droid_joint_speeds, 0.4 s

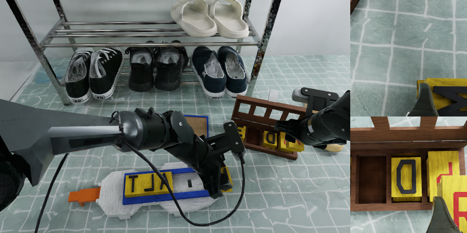R joints 14 88 -47 -29 29 55, 344 -279 88, 46 -17 -87, -33 -95 1, 36. L joints -44 106 -66 -50 31 75, 251 -78 66, 5 -58 -82, -100 -9 1, 48. Camera 2 35 527, 69 0 -72, -1 -100 0

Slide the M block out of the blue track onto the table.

[0.01, 0.00, 0.00, -0.01, 0.00, 0.01, 0.63, -0.05, 0.07, -0.11, 0.09, 0.00, -0.13, 0.52]
